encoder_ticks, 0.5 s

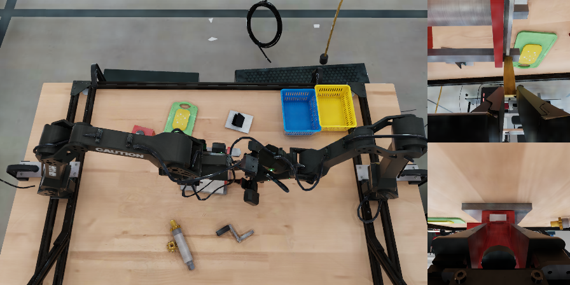R joints -5 103 34 33 1 2, 39 -42 43, 9 81 -58, -99 11 0, 32. L joints -4 114 100 -74 -40 93, 81 69 175, 63 -6 -77, 10 100 -1, 10. Camera -297 2 1028, 41 1 -91, 1 -100 -1
1994,3219,2437,2427,2060,2067,32,2008,3340,3183,1209,1595,3106,10

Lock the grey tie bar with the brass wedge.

1994,3219,2437,2427,2060,2067,32,2008,3337,3157,1235,1595,3108,0
